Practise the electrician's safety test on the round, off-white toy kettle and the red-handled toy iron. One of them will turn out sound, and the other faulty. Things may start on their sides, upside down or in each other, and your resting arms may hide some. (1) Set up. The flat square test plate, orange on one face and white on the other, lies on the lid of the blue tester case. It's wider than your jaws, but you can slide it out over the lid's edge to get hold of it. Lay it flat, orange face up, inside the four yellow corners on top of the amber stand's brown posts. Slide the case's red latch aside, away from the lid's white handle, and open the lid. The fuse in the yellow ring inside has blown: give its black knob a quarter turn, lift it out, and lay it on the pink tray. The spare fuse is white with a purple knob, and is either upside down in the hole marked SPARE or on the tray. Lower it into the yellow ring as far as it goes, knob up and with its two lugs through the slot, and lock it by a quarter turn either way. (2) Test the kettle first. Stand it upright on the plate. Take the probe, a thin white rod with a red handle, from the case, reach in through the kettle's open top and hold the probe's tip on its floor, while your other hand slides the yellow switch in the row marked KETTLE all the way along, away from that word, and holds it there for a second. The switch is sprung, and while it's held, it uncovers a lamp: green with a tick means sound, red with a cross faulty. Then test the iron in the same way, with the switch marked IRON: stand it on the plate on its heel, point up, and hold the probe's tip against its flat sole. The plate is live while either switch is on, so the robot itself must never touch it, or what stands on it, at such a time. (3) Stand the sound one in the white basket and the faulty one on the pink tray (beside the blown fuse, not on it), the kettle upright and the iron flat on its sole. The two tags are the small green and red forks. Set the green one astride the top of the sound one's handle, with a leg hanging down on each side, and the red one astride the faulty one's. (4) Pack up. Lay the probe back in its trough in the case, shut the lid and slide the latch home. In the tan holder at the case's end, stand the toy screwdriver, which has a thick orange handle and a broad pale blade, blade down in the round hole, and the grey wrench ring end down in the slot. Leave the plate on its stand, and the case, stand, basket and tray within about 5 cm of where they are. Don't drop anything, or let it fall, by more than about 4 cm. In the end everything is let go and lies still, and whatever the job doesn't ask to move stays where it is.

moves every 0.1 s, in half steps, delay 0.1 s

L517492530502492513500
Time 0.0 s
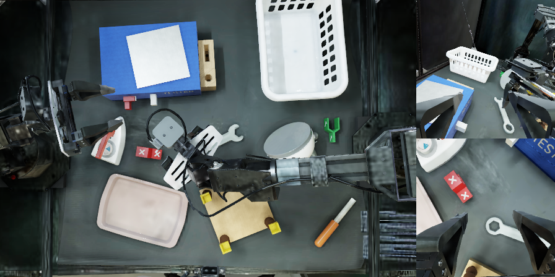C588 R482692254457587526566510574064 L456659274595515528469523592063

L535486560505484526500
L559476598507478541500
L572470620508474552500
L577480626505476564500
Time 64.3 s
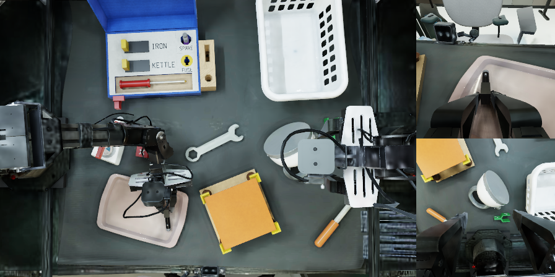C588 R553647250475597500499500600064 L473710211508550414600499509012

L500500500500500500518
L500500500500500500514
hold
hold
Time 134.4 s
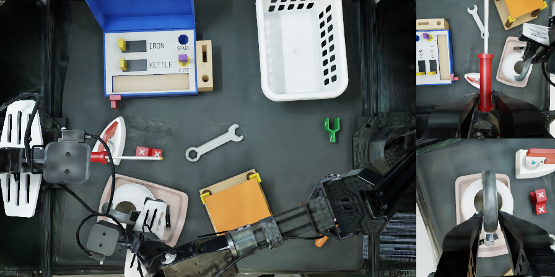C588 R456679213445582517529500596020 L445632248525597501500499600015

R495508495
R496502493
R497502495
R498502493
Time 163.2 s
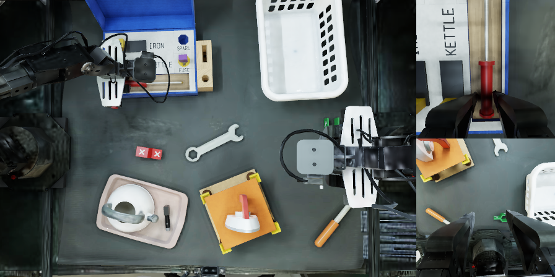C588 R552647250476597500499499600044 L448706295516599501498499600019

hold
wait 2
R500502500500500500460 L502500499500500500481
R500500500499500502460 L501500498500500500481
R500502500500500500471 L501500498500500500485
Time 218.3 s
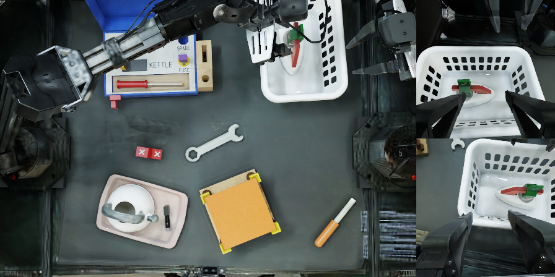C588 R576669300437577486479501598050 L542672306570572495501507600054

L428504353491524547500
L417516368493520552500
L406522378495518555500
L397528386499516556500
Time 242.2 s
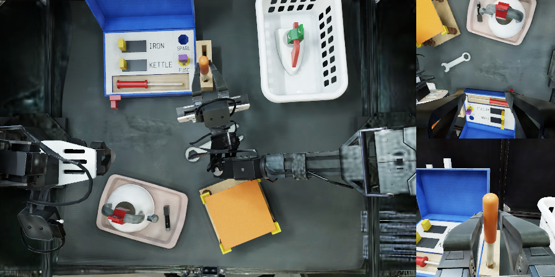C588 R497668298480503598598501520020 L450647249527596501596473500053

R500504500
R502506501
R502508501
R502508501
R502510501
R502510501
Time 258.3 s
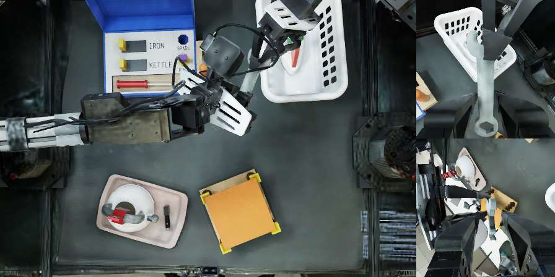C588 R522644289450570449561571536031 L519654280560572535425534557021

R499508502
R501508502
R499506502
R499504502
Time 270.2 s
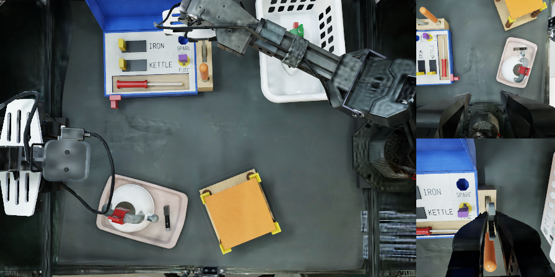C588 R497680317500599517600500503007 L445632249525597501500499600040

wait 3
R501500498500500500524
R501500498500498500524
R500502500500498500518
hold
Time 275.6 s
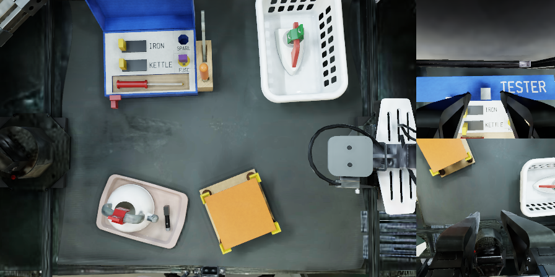C588 R557632250475597500499500600030 L460659343499594534400500498040

L498512501
L496506501
L496504501
L498504501
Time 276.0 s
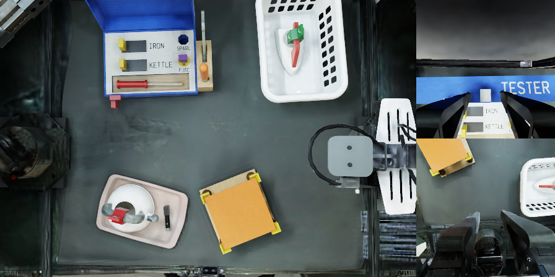C588 R557632250475597500499500600030 L460661343499594534400500498040

hold
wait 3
L500502500501500498494
L500502500501500498494
L501500498501500498488
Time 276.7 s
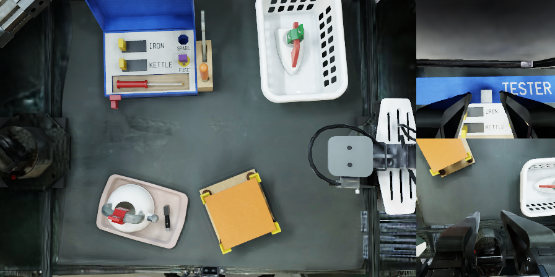C588 R557632250475597500499500600030 L460661343499594534400500498036

L500498500500500500488
L498500499500500500488
L501500498500500500488
L500498500500500500488
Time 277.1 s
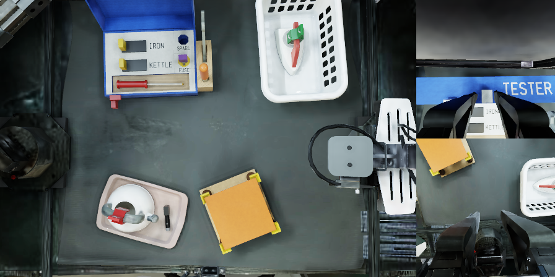C588 R557632250475597500499500600030 L460661343499594534400500497020

L502498501500500500490
L498500501500500500492
L498500499500500500495
L499500502500500500495
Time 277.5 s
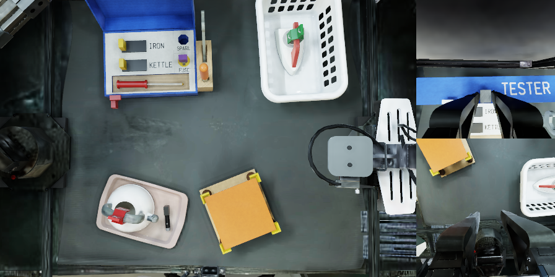C588 R557632250475597500499500600030 L460661343500594534400500498014

L499492466502500501504
L501486432
L503490403504500501500
L501496394506500500500
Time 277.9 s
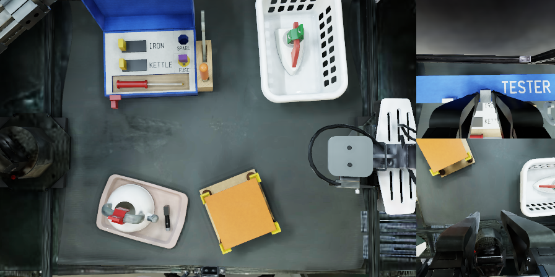C588 R557632250475597500499500600030 L461660336500594535400500497014

L501508394506500500500
L500516396508502502500
L501528401506500502500
L501538402506502502500
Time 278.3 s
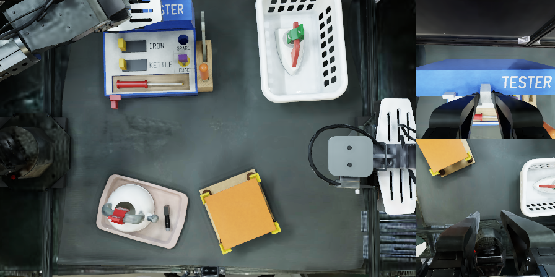C588 R557632250475597500499500600030 L461661318500592539400501497014

L500548406506502502500
L501556409506502502500
L499568415505502504500
L498578420505500504500
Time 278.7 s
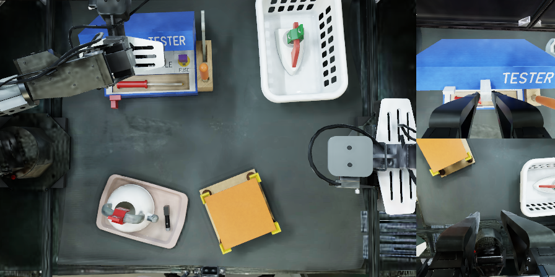C588 R557632250475597500499500600030 L462670300501590543400502497015

L497588429505500504500
L498598435505500505500
L496602449504500507500
L496604457504502507500
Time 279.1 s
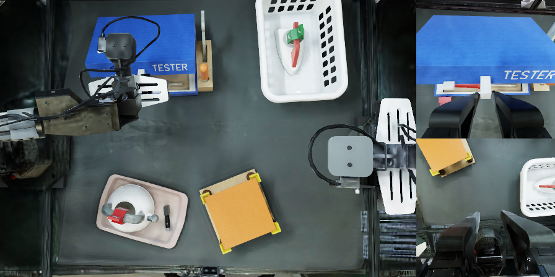C588 R557632250475597500499500600030 L463683288501588547400503497015

L494596471504502507500
L493586481502500507500
L493580490502500507500
L491580493504500507500
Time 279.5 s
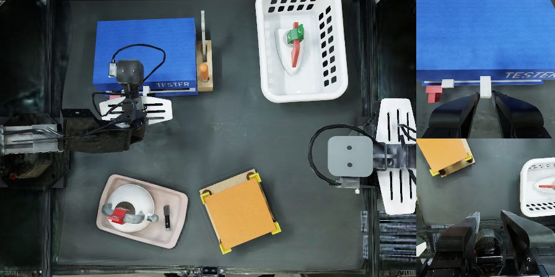C588 R557632250475597500499500600030 L463696283501588548400503497015

L492558500504500507500
L491536502502500507500
L493520504
L490518506
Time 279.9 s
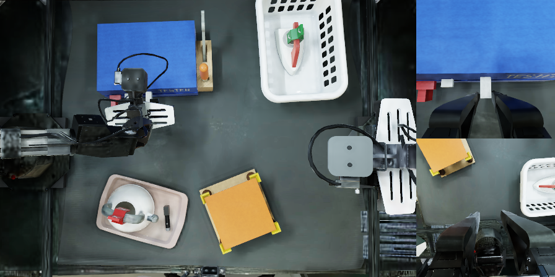C588 R557632250475597500499500600030 L463701283501587549400502497014

L490518506
L493516504
L492512506
L490508506
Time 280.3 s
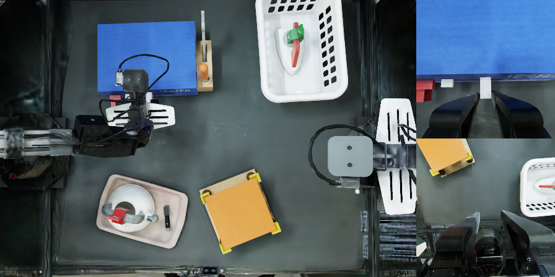C588 R557632250475597500499500600030 L463702283500587549400501498014

L493506504
L492502506
L492502506
L494500507
L492502506
L492502506
L492502506
L495500505
L495500505
L492502506
L493502504501498502522
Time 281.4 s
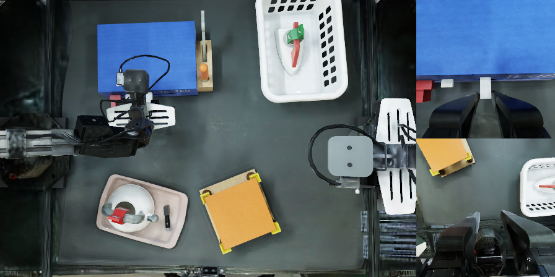C588 R557632250475597500499500600030 L463703283500587549400501498014

L493502504499498502522
L496502499500500500514
L505500491
L507500490
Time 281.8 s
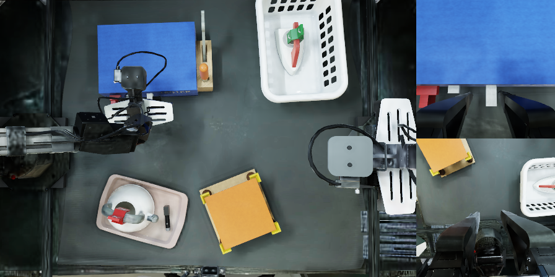C588 R557632250475597500499500600030 L461703285497586550400499496035

L507498491
L505500491
L504474495
L503450497
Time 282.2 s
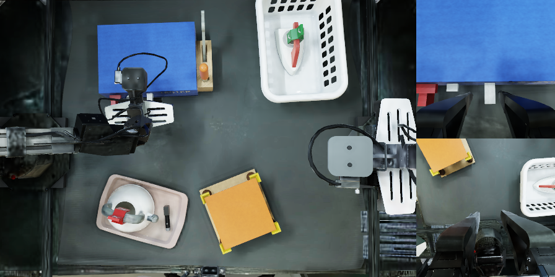C588 R557632250475597500499500600030 L461703284498587550400500497035

L504434499
L508430500
L508452500
L509474498
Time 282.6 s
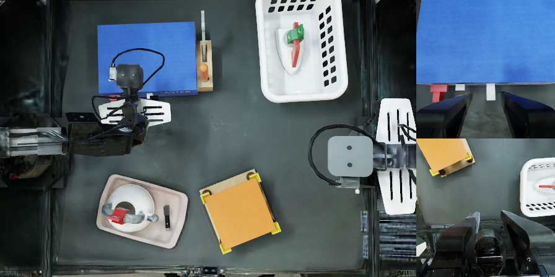C588 R557632250475597500499500600030 L461694284497587550400499497035

L476490495
L446494493
L416498489
L406502488
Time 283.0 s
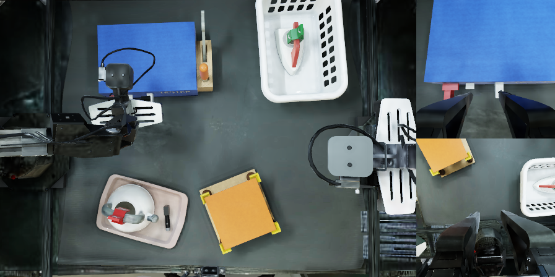C588 R557632250475597500499500600030 L453693282498587550400500497035

L416504489
L427504492
L457504496
L482502499
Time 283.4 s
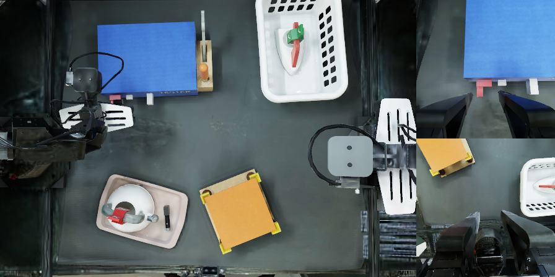C588 R557632250475597500499500600030 L441693281499587550400501497035

L496502499
hold
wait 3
L502514501499500504500
L504526501
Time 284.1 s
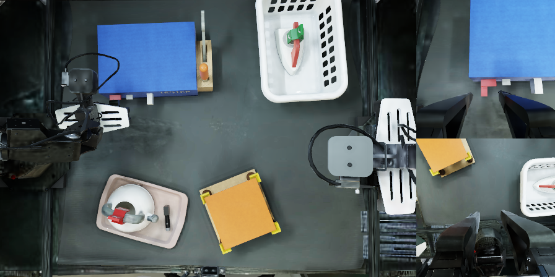C588 R557632250475597500499500600030 L440694280499587550400500497035

L504546501
L499562502
L498562501
L498554501
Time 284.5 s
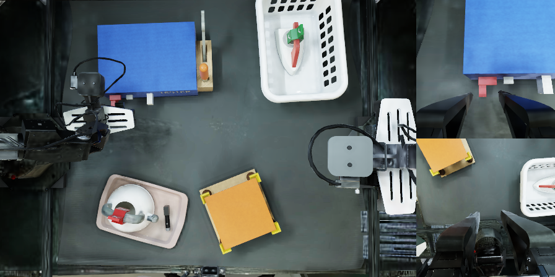C588 R557632250475597500499500600030 L440703280498587550400500497035

L516532502
L534516504
L547504503
L555498505
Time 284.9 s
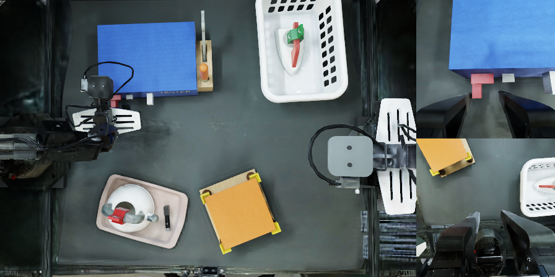C588 R557632250475597500499500600030 L444707280497587550400498498035

L539496503
L522498502
L512496501
L508496502
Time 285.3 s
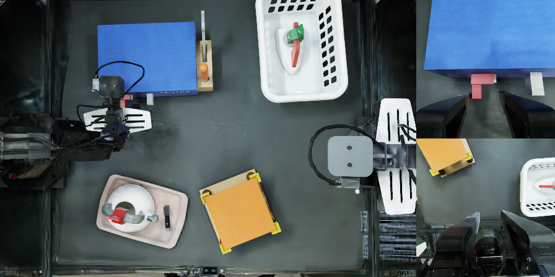C588 R557632250475597500499500600030 L448707281497587550400498497035

L508496502
L506496502
L504498501
L504498501
L504498501
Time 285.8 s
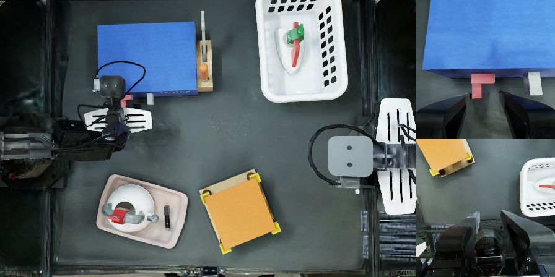C588 R557632250475597500499500600030 L449707281497587549400499497036

L504498501
L504498501
L504498501
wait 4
L492494500
L482492499
L484464499
L484440499
L487422496
L487414494497496503500
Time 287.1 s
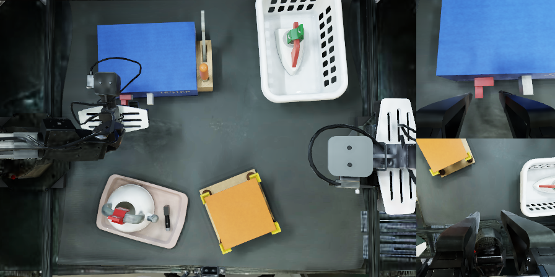C588 R557632250475597500499500600030 L448697281499587550400500498036

L493402475486498498500
L494394457479500492500
L499388431469502485500
L501388415461504483500
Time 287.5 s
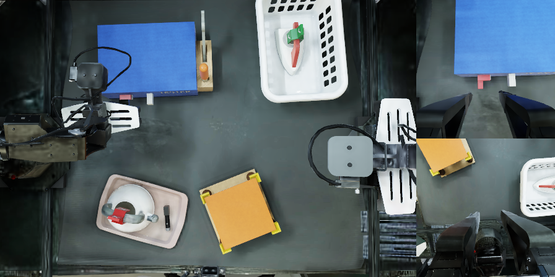C588 R557632250475597500499500600030 L448678276504591541400505499036

L505392404455508481500
L506394398452510478500
L506402400454510479500
L504410405457508482500
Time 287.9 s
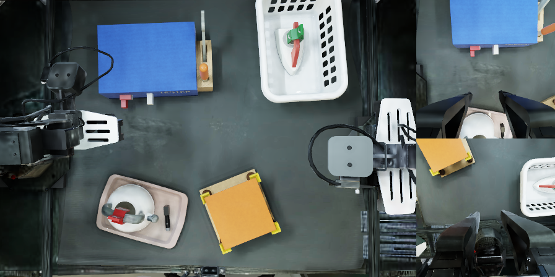C588 R557632250475597500499500600030 L449660262517597519401517500036

L505432423468508489500
L505450439477506493500
L502476463486504498500
L500494477492502500500
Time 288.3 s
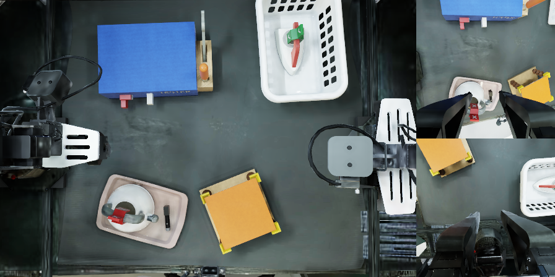C588 R557632250475597500499500600030 L450647251525597502403525500036

L499504487
L501506490
L499508489
L500506492
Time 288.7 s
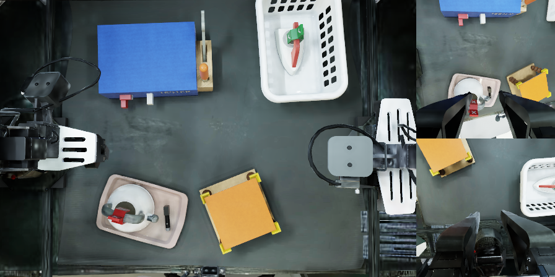C588 R557632250475597500499500600030 L450646249526597500403526500036

L500506494
L499508496
L499506498
L499506498
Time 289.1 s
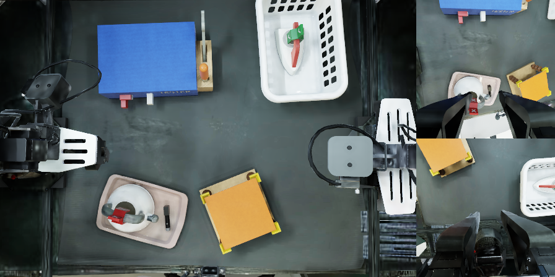C588 R557632250475597500499500600030 L450646249526597499403526500036

L498506501
hold
hold
hold
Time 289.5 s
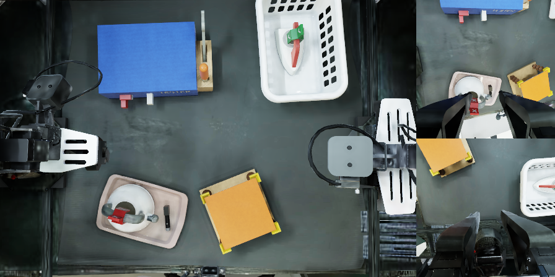C588 R557632250475597500499500600030 L450647248525597499403525500036

hold
hold
hold
hold
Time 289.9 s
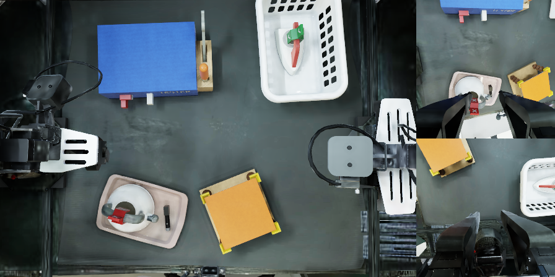C588 R557632250475597500499500600030 L450647248525597499403525500036

hold
hold
hold
hold
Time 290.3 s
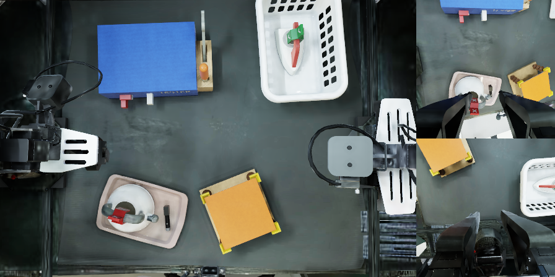C588 R557632250475597500499500600030 L450647248525597499403525500036

hold
hold
hold
hold
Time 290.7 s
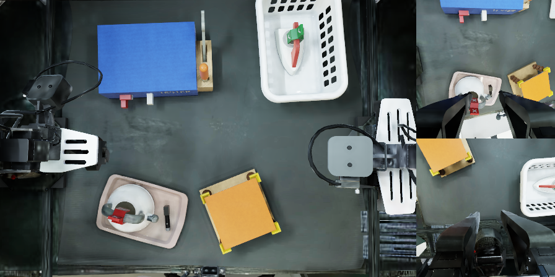C588 R557632250475597500499500600030 L450647248525597499403525500036

done
